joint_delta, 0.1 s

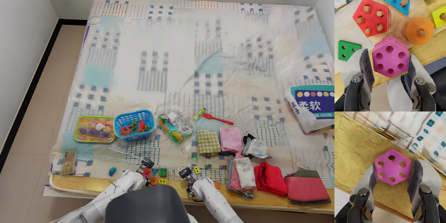R joints -98 -57 60 -89 -66 2 54, 293 -208 13, 24 13 -96, 46 -89 -1, 46. L joints 75 -71 -33 -84 61 11 -58, 338 75 82, 24 -17 -96, -59 -80 -1, 50. Camera 55 -38 1428, 47 -3 -88, -6 -100 0

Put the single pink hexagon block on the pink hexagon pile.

R500500500500500500500493 L501497501507501501504494
